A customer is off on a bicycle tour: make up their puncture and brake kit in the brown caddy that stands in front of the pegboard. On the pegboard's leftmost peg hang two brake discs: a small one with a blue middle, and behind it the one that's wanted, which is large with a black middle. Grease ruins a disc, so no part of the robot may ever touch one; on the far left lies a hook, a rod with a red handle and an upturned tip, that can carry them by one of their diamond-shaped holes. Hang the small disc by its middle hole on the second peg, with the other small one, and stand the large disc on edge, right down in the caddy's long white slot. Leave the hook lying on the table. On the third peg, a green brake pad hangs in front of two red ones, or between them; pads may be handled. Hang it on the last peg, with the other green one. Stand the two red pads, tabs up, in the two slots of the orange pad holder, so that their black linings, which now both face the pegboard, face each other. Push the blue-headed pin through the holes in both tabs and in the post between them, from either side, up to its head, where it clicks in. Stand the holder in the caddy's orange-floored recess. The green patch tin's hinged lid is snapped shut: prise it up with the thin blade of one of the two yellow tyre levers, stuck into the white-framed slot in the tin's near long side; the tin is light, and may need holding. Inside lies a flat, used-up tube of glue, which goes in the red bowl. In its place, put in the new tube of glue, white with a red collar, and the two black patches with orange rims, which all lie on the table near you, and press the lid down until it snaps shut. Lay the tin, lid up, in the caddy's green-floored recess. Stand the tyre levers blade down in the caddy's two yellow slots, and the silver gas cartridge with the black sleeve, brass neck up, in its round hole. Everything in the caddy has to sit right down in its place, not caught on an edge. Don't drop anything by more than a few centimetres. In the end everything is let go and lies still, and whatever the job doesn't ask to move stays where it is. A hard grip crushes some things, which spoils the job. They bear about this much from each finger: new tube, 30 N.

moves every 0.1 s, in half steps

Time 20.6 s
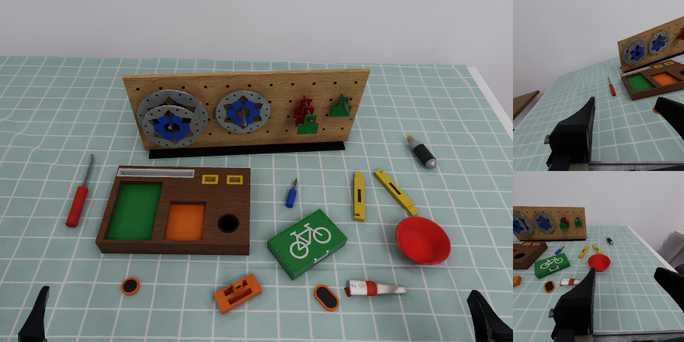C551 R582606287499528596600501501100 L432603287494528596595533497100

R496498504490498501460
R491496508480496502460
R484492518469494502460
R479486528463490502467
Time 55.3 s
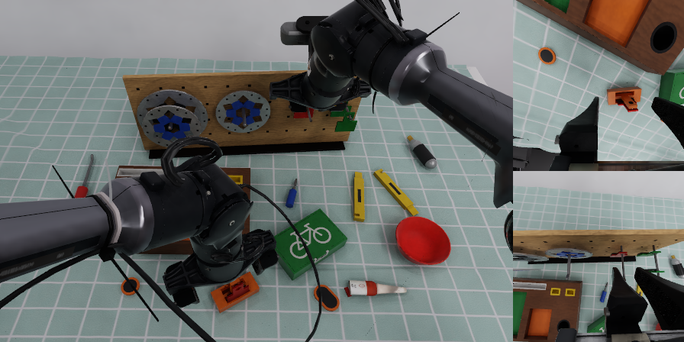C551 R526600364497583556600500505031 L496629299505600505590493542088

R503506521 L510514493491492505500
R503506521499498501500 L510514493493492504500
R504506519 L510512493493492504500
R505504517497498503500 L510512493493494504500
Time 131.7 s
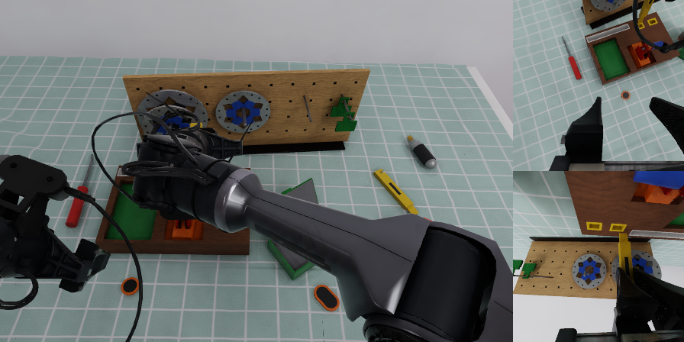C551 R483609349501568573400503499018 L447611302517589542593499463080

R510514496
R509508497
R509506497
R509506497
R509504497
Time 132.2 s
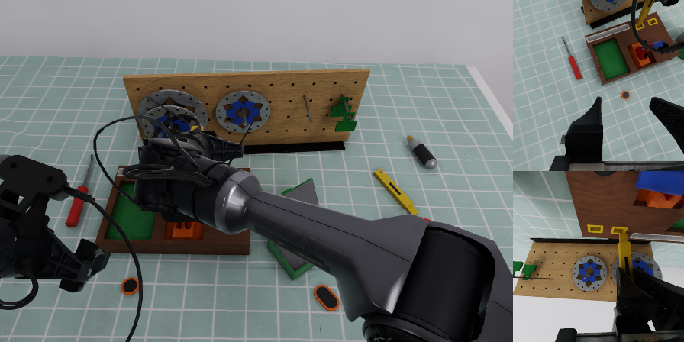C551 R484610348502569573400504499018 L447611302517589542593499463080

R507502499
R506500500
R506500500
R506500500
hold
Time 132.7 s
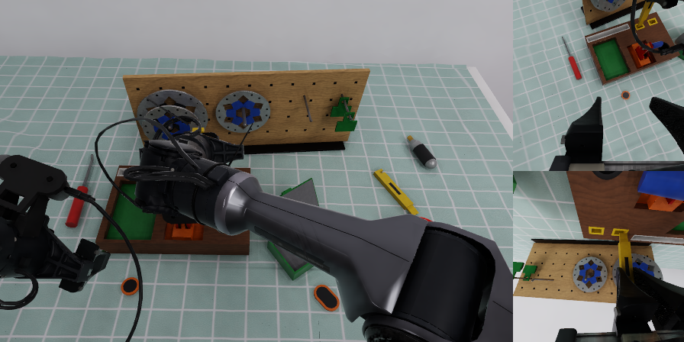C551 R484610348502569572400505498018 L447611302517589542593499463080

hold
R501496501
R501496501
R500496500
R500496500
R500496500
hold
R500496500
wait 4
R503502503
R505506506503502500490
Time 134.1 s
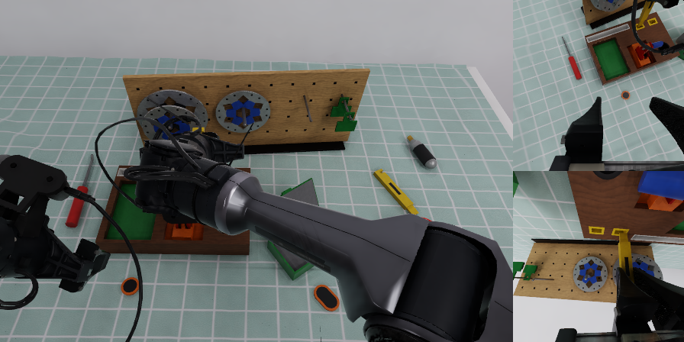C551 R484610348502569573400505499018 L447611302517589542593499463080

R508504506
R511500506503504503490
R510500505
R507500502
